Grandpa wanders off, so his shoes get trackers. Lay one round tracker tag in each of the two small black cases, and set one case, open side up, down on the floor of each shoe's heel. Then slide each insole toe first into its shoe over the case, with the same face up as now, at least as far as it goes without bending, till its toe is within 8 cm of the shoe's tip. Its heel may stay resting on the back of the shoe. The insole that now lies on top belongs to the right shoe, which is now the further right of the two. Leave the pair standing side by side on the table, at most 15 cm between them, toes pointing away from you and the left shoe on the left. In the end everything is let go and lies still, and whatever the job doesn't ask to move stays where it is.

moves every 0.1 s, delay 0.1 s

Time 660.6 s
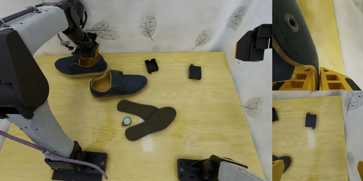C566 R570565301505588547600499491094 L445619350511597521533477591006

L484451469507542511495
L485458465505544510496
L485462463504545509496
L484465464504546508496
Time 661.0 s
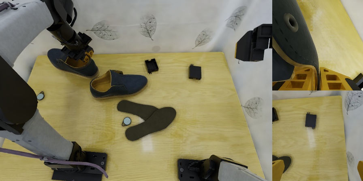C566 R570565301505588547600499491094 L442610337512599512571483569006

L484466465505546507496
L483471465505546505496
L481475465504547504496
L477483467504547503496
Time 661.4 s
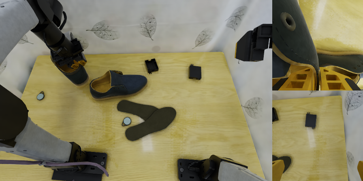C566 R570565301505588547600499491094 L438605324513599502593487534005

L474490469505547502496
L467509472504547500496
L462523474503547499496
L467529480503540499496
